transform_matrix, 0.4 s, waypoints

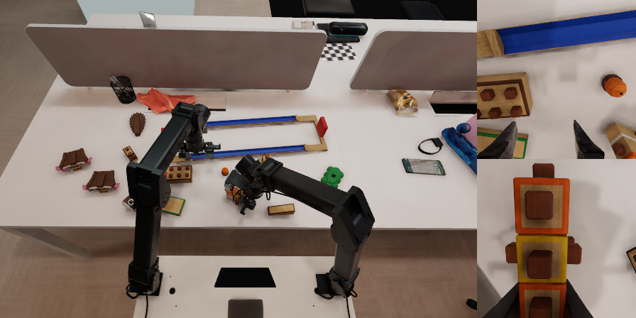R 274 -11 59, 9 20 -98, 88 -47 -1, 31. L 410 174 106, 0 0 -100, 3 -100 0, 51. Camera -93 41 915, 53 -2 -85, 0 -100 2
right matrix: 0.460 0.883 0.092 0.274 0.860 -0.469 0.199 -0.011 0.219 -0.012 -0.976 0.059; gripper: 0.031
left matrix: 1.000 0.029 -0.001 0.410 0.029 -1.000 0.000 0.174 -0.001 0.000 -1.000 0.106; gripper: 0.051

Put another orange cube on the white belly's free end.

right matrix: 0.568 0.810 0.146 0.272 0.781 -0.586 0.215 -0.010 0.260 -0.007 -0.966 0.064; gripper: 0.000
left matrix: 0.965 -0.262 0.000 0.412 -0.262 -0.965 0.003 0.156 -0.001 -0.003 -1.000 0.098
